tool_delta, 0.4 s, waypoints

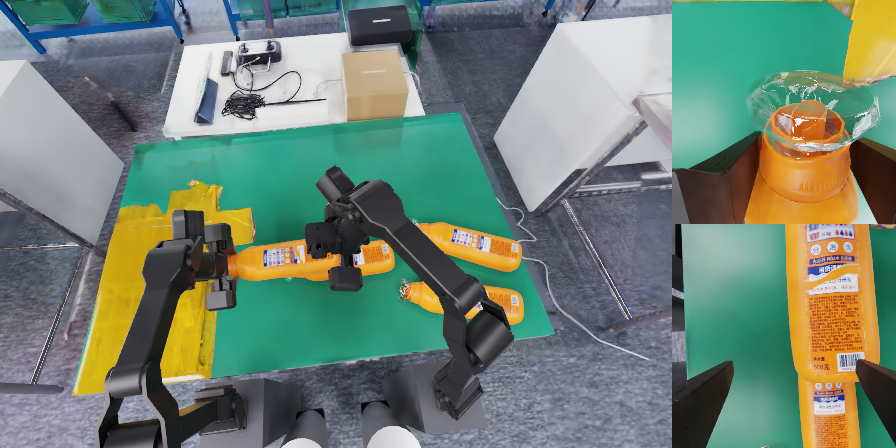R -25 642 267, -35 93 -4, -8 2 100, 86. L -264 709 277, 13 93 34, -13 -32 94, 49. Camera 834, -2 87 48, 100 2 0

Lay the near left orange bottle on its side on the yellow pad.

R482530531501500498499 L641573502499503496486
